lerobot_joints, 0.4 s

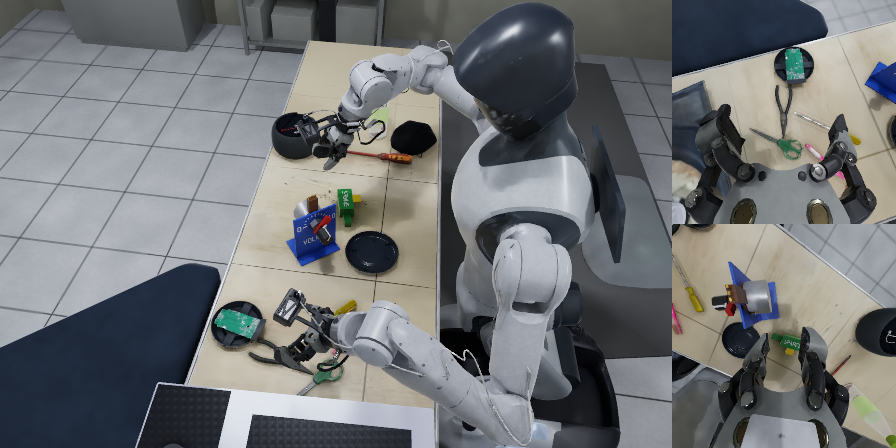R joints 13 -46 19 -108 -8 32 88, 459 -117 244, 43 22 -88, 52 -85 5, 43. L joints 80 -52 -111 -124 36 -5 -77, 453 343 169, 76 -23 -61, -28 -96 1, 121. Camera 291 835 1122, 9 -64 -76, -99 -15 1
{"right_j1.pos": 12.9, "right_j2.pos": -46.4, "right_j3.pos": 18.7, "right_j4.pos": -107.7, "right_j5.pos": -8.1, "right_j6.pos": 32.2, "right_j7.pos": 87.5, "right_grip.pos": 36, "left_j1.pos": 80.4, "left_j2.pos": -52.4, "left_j3.pos": -110.7, "left_j4.pos": -124.4, "left_j5.pos": 35.8, "left_j6.pos": -5.3, "left_j7.pos": -76.6, "left_grip.pos": 100}

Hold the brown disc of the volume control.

{"right_j1.pos": 18.4, "right_j2.pos": -56.4, "right_j3.pos": 10.8, "right_j4.pos": -99.1, "right_j5.pos": -2.3, "right_j6.pos": 32.2, "right_j7.pos": 86.2, "right_grip.pos": 34, "left_j1.pos": 80.4, "left_j2.pos": -52.4, "left_j3.pos": -110.7, "left_j4.pos": -124.4, "left_j5.pos": 35.8, "left_j6.pos": -5.3, "left_j7.pos": -76.6, "left_grip.pos": 100}
